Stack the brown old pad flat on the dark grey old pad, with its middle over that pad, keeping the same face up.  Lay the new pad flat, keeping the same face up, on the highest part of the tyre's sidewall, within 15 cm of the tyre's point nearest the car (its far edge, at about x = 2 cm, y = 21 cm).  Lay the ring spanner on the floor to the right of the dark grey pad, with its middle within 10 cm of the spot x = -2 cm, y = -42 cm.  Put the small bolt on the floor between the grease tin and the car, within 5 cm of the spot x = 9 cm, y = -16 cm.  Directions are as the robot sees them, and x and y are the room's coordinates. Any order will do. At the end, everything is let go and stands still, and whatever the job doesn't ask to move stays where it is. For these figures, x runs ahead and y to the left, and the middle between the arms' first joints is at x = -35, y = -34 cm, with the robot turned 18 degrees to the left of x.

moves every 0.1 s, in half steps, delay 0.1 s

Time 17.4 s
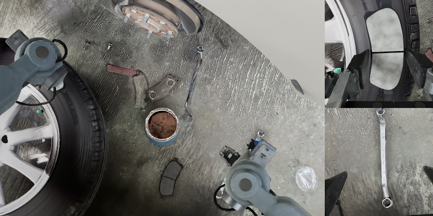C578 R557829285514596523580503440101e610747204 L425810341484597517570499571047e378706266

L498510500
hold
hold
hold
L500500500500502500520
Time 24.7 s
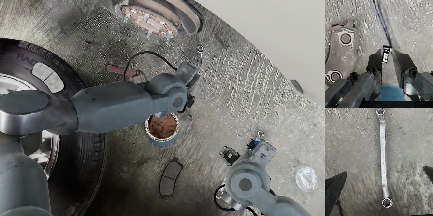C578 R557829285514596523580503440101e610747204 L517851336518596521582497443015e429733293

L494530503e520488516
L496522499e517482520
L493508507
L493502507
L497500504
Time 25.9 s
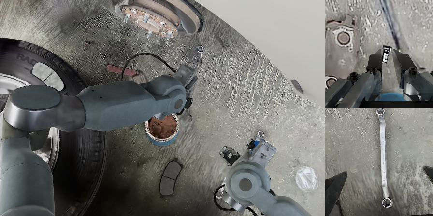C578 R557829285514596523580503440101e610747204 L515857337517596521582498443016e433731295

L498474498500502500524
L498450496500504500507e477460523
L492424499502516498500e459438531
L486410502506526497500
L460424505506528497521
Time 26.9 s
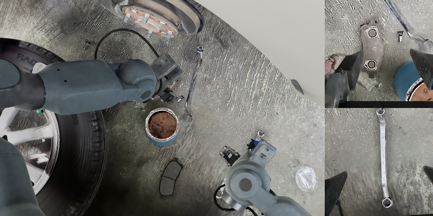C578 R557829285514596523580503440101e610747204 L503838340526595518562498422063e418710302

L474530517500506502500
L487512506e509496505
hold
hold
hold
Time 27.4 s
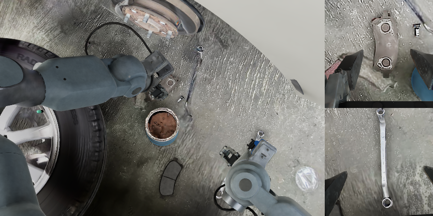C578 R557829285514596523580503440101e610747204 L498843343525595518559500419063e419709303

hold
L504524501
L506548503
L504566500
L498570500
L498552502
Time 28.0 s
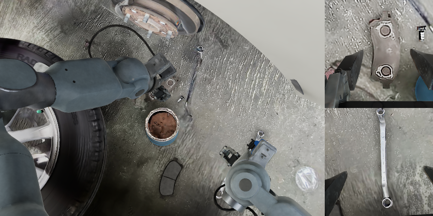C578 R557829285514596523580503440101e610747204 L501851344526595518559499419063e424714303

L496536502
L496520502500500500490
L498510498500500500490
L496504499500500502460
L498502498500500500460
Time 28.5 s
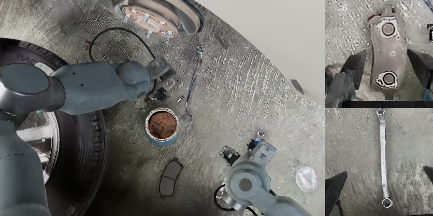C578 R557829285514596523580503440101e610747204 L501857345526595518559499419051e428718302

L498500498500500500460
L498496498500500500460e505488507
L497470494500500500460e489470511
L495446491
L501430492
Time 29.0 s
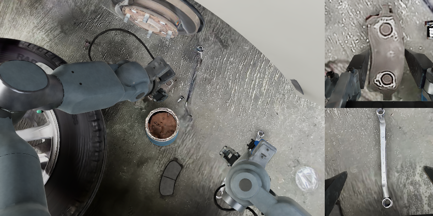C578 R557829285514596523580503440101e610747204 L499854344525595518559500419047e426715303

L503428490
L509454493
L510480499
L504496500
L502496500
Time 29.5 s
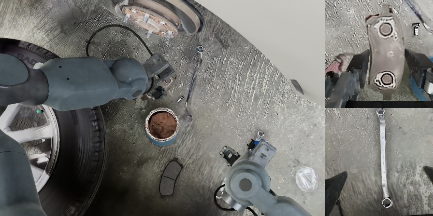C578 R557829285514596523580503440101e610747204 L499844342526595518559500419047e420708304

L504496501
L504496501
L502496502
L502496502
L502496502
L502496502
L502496502
L502498504
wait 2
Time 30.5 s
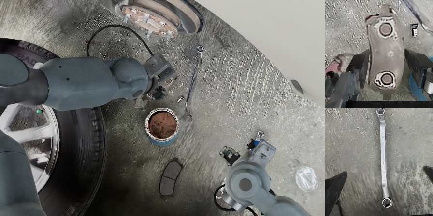C578 R557829285514596523580503440101e610747204 L499844342526595518559499419047e420707304

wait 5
L501478492
L500458486
L507422473
L509398461
L515392444
L518400433e468438498
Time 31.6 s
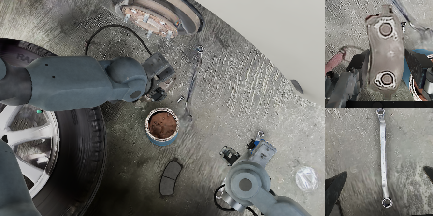C578 R557829285514596523580503440101e610747204 L499828337525595519560500420047e413700303

L520434415e484454502
L517460405
L513496379498494500490
L516514365498484500490
L520534354496474499490
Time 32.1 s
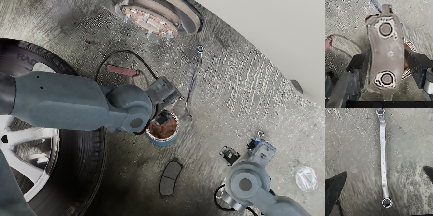C578 R557829285514596523580503440101e610747204 L502817317524595522563502423047e409696302

L523542358496468499490
L517558363496464499490
L518566369496462499490
L511580390496466499490e536620449
L510590414496468499490e531612440
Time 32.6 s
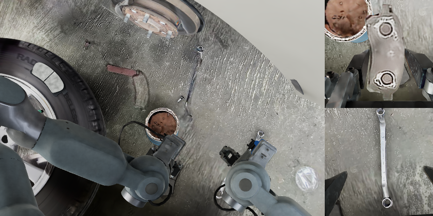C578 R557829285514596523580503440101e610747204 L507829287518595527584500445047e417719297

L498600448498470502490
L498604470498474502490
L495582491500482502490
L494558497500490502490e506534469
L498534498e499520478
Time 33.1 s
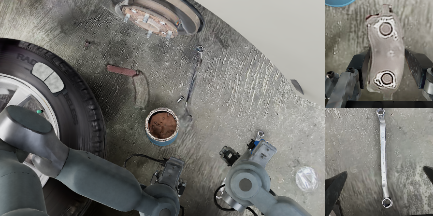C578 R557829285514596523580503440101e610747204 L507851278511595530593500464047e424737286

L498524496
L500510496
L500504496
L500502496
L500502496
L500502496
L500502496
L500502496
L500502496
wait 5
L500502496500500500516
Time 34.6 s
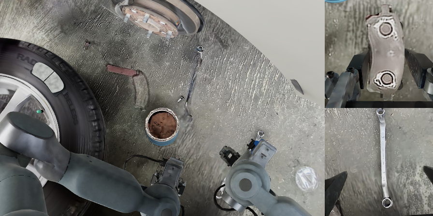C578 R557829285514596523580503440101e610747204 L507854278511595530594500465047e424740284

L500502496500500500516
L500492496498500500514
L498482496498500500505
L498454496
L496432497
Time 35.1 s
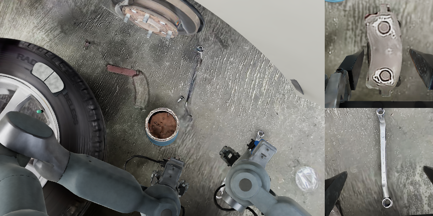C578 R557829285514596523580503440101e610747204 L507852277511595529594500465061e423739284

L497414504
L494408513
L488420534e457462509
L484434548e453460508
L474454568
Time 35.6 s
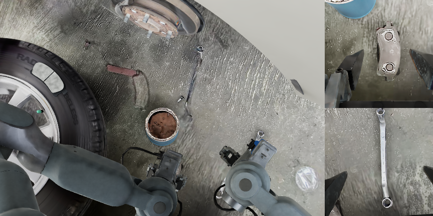C578 R557829285514596523580503440101e610747204 L505833281511595529594500465061e416731288

L473464580
L476478567
L482488551
L491496523
L493498511
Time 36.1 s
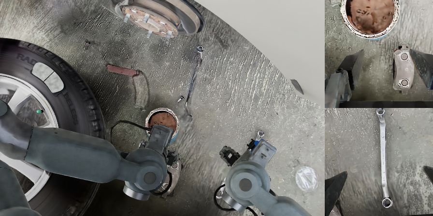C578 R557829285514596523580503440101e610747204 L500827295511595529594500465061e408722290

hold
hold
hold
hold
hold
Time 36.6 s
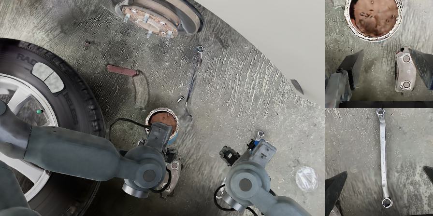C578 R557829285514596523580503440101e610747204 L499827296511595529594500465061e408722290

hold
hold
hold
hold
hold
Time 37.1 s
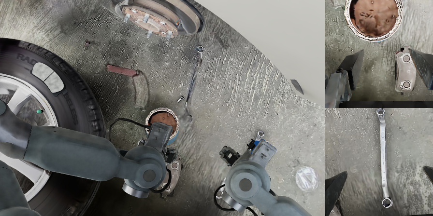C578 R557829285514596523580503440101e610747204 L499827296511595529594500465061e408722290

hold
hold
hold
hold
hold
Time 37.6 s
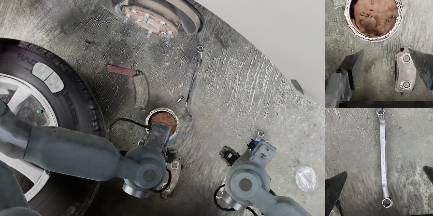C578 R557829285514596523580503440101e610747204 L499827296511595529594500465061e408722290

done
